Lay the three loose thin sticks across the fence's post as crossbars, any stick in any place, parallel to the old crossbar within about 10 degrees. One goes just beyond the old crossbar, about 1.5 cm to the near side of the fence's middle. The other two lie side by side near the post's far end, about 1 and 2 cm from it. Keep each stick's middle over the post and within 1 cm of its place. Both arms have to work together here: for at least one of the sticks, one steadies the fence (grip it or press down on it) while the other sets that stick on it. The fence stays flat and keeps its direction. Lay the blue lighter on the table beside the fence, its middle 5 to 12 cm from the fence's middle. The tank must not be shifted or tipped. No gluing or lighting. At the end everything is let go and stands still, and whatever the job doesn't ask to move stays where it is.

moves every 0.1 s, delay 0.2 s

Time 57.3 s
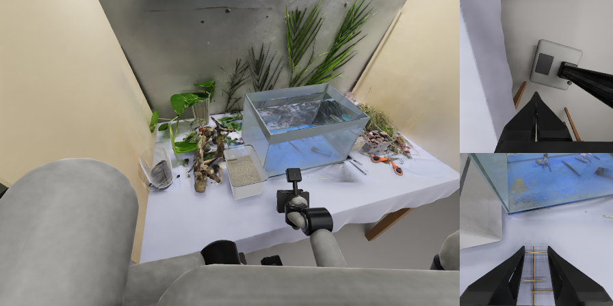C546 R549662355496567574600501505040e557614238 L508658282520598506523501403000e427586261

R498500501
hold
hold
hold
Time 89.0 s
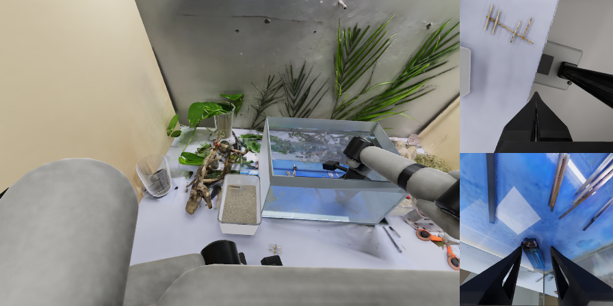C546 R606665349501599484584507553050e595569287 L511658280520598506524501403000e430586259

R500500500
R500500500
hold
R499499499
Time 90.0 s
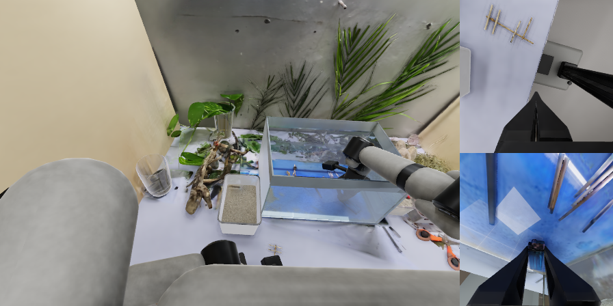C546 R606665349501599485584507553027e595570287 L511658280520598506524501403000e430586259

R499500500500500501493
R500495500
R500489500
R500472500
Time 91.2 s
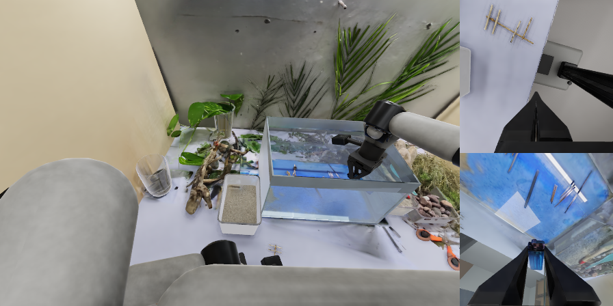C546 R602631349496600491581508559026e610550279 L511658280520598506524501403000e430586259

R504441502513492506490
R497448492512492506490
R491450484511493506490
R495473487506496503490
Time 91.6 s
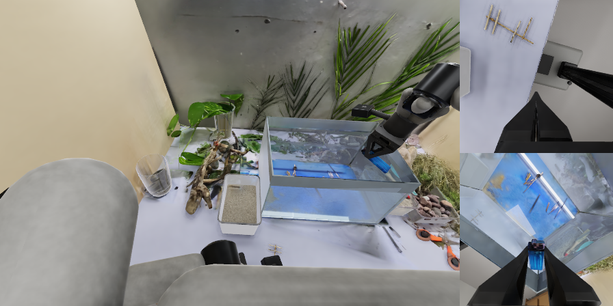C546 R602605351486599510573504568026e618538267 L511658280520598506524501403000e430586259

R504492495
R502502499
hold
hold
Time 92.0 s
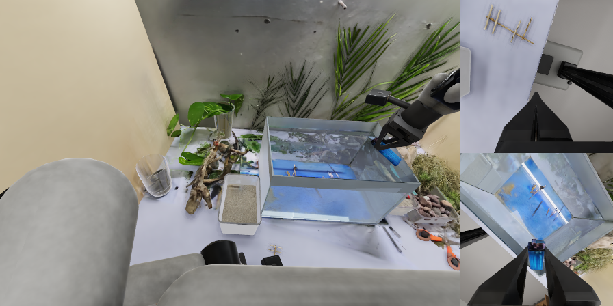C546 R600595347482597516570501571026e621529258 L511658280520598506524501403000e430586259

hold
hold
hold
hold
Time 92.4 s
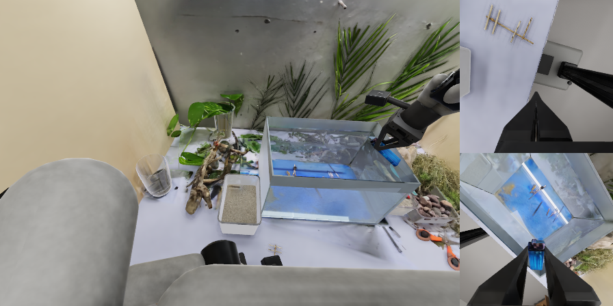C546 R600596347482597517570501571026e621528258 L511658280520598506524501403000e430586259

R491497489
R481494477501498500490
R478492470
R490494482
R489496483
R483496478
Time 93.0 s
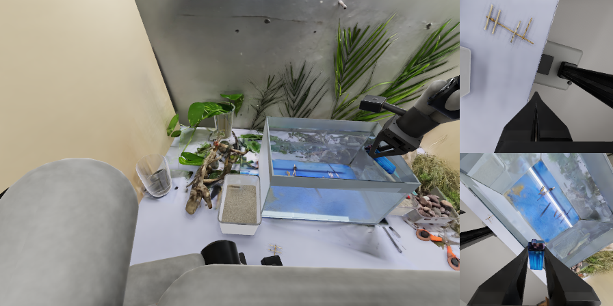C546 R592595339480597516568502573026e621523254 L511658280520598506524501403000e430586259

R476497471
R487496483
R488496483
R483497478
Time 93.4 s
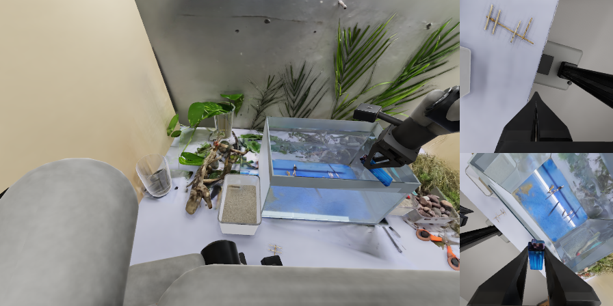C546 R585595330480597516569502573026e620518250 L511658280520598506524501403000e430586259

R476497471
R486496483
R487496483
R482497478
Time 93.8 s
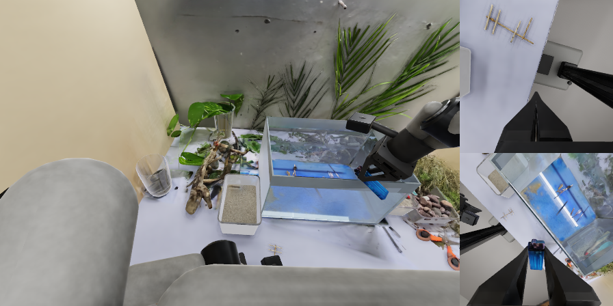C546 R577595321481597516568502573026e619514246 L511658280520598506524501403000e430586259

R475497471
R485493486
R483491489504498500490
R480495481
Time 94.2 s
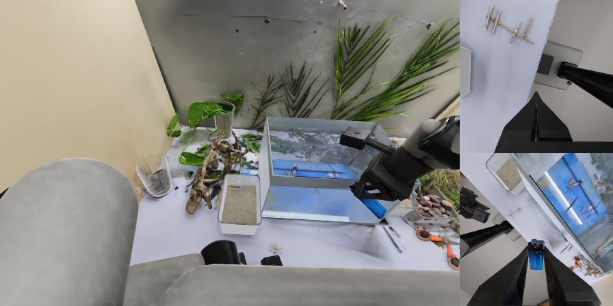C546 R571595311481597515569503572026e617511242 L511658280520598506524501403000e430586259

R477495476
R485491491503499499490
R486501489501497498490
R483511483499495497490
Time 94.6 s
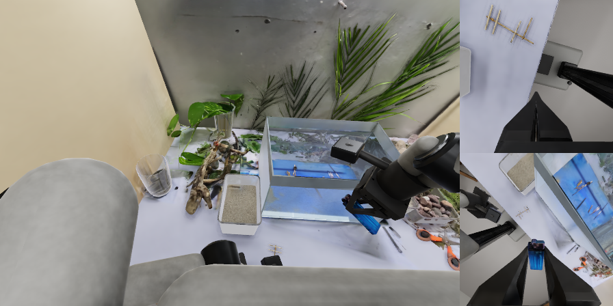C546 R563595302481597516569502572026e615509238 L511658280520598506524501403000e430586259

R479517476497494497490
R488507489500496498490
R494515495498495497490
R498526500498492494490
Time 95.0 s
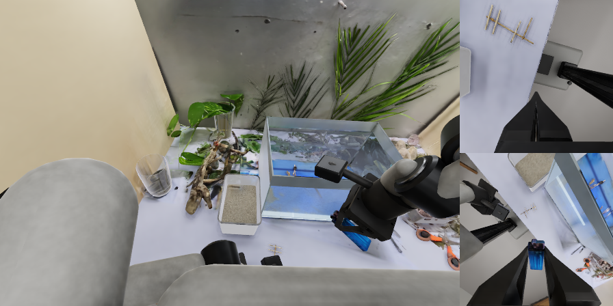C546 R556600295483598512565502576026e615511243 L511658280520598506524501403000e430586259

R498537496495490493490e493511540
R499524495496493495490e491501526
R499518506499493496490
R498525507498491495490
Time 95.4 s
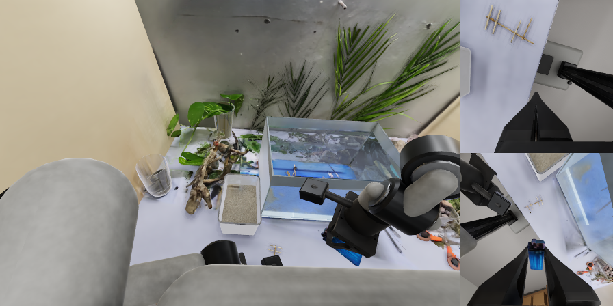C546 R555611291489599504558503581026e614516254 L511658280520598506524501403000e430586259

R501538500495490493490
R500525497497493495490
R501524499497493495490e489509524
R503530501496491494490e485514528
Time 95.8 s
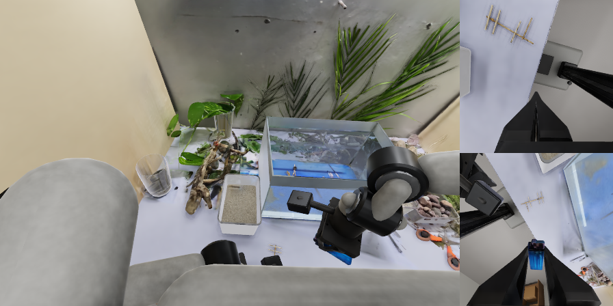C546 R554621293494600500549503587026e611521265 L511658280520598506524501403000e430586259

R501535505496490493490
R498522502497493496490
R499523499497493496490
R502529500497492495490
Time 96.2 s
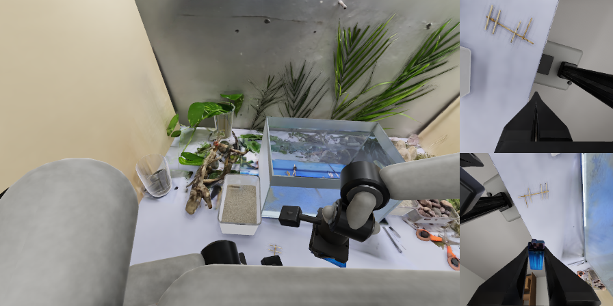C546 R555633293502600495541504591026e606527276 L511658280520598506524501403000e430586259

R502537499495492494504
R500537496495494496500
R499536499498495498490
R500530498498497498490e495528505
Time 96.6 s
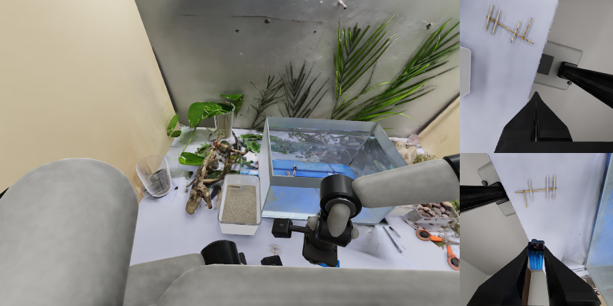C546 R556645293509599491533506594026e602537283 L511658280520598506524501403000e430586259

R499530498e496529502
R499533500
R501527499
R498516499
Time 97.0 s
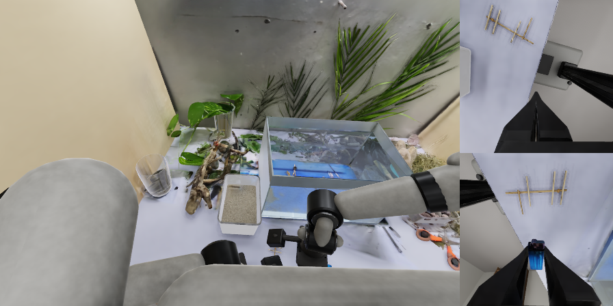C546 R556658293512599489530507595026e599547286 L511658280520598506524501403000e430586259

R498510501
R500507503501499500504
R500505501e503508496
R499503501500499501490e504508495
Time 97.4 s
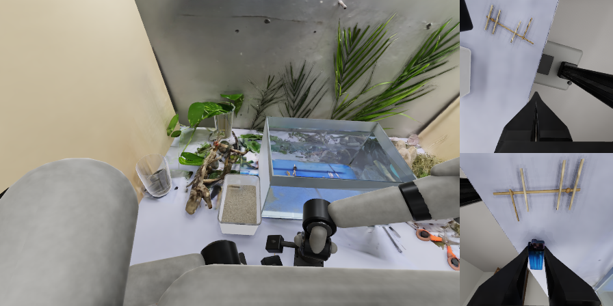C546 R556665292512599489530507595026e597553286 L511658280520598506524501403000e430586259

R500502500
R503500499499500499520
R502499500500500499520
R501499501500500499515
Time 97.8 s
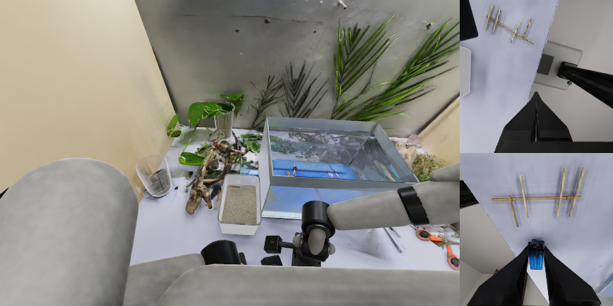C546 R555667292510599489529507595028e598555285 L511658280520598506524501403000e430586259

hold
hold
hold
hold
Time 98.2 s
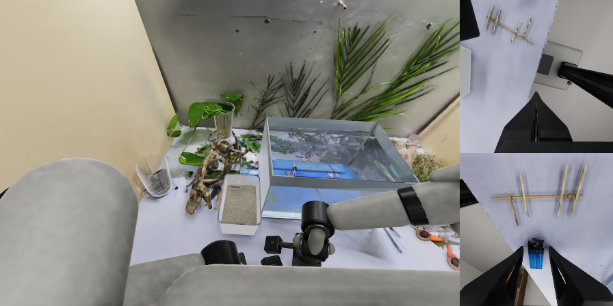C546 R555667292511599489529507595045e598555285 L511658280520598506524501403000e430586259

R500494501
R500488500
R500476500
R502468501
R505465501e514479491
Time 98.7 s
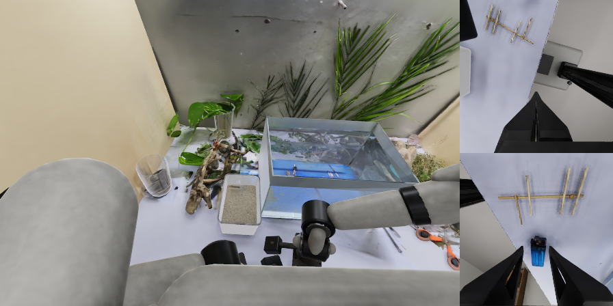C546 R555664291511599488529508595045e599554284 L511658280520598506524501403000e430586259

R508466498e516479488
R511468495
R514469493
R510481494
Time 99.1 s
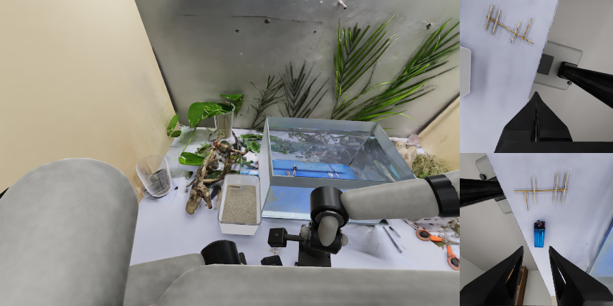C546 R556650291511599489529507596045e603546282 L511658280520598506524501403000e430586259

R505493497
R501499498
R501500497
R501499497
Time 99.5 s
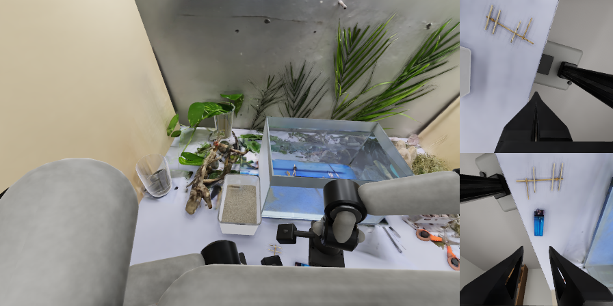C546 R559644291511599490529506595045e606539278 L511658280520598506524501403000e430586259

R500500498
hold
hold
hold
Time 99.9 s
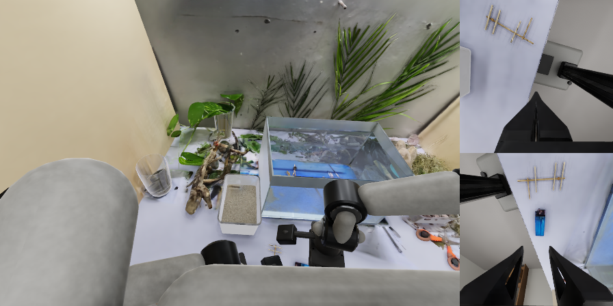C546 R559644290511599489529507595045e606539278 L511658280520598506524501403000e430586259

hold
hold
hold
hold
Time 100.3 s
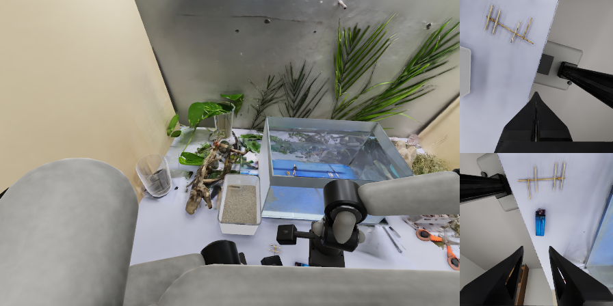C546 R559644290511599489529507595045e606539278 L511658280520598506524501403000e430586259

hold
hold
hold
hold
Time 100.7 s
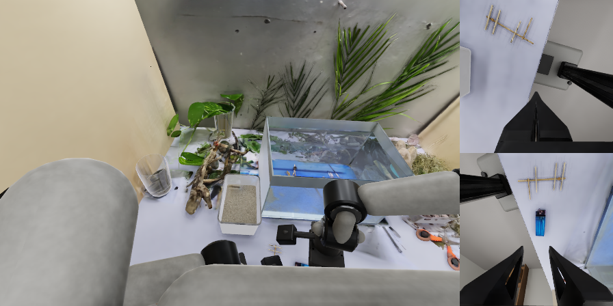C546 R559644290511599489529507595045e606539278 L511658280520598506524501403000e430586259

hold
hold
hold
hold
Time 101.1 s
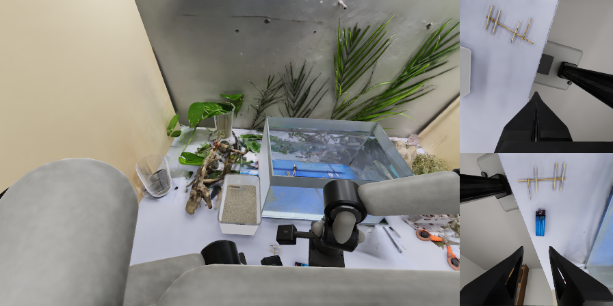C546 R559644290511599489529507595045e606539279 L511658280520598506524501403000e430586259

done
